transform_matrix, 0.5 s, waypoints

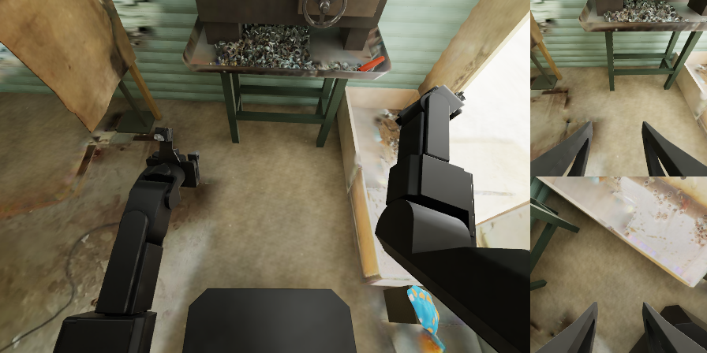R 656 -381 78, 32 -20 -92, -83 -53 -17, 44. L 556 216 112, 89 -8 -44, -9 -100 0, 48. Base. Camera 218 27 586, 50 -1 -86, 0 -100 1
right matrix: 0.459 -0.828 0.322 0.656 -0.820 -0.534 -0.204 -0.381 0.341 -0.170 -0.925 0.078; gripper: 0.044
left matrix: 0.439 -0.092 0.894 0.556 -0.038 -0.996 -0.084 0.216 0.898 0.003 -0.440 0.112; gripper: 0.048
base: 0.000 0.000 0.000

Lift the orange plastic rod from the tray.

right matrix: 0.460 -0.828 0.321 0.656 -0.820 -0.535 -0.203 -0.381 0.340 -0.170 -0.925 0.078
left matrix: 0.438 -0.092 0.894 0.557 -0.039 -0.996 -0.084 0.216 0.898 0.002 -0.440 0.112
base: 0.025 0.002 -0.004
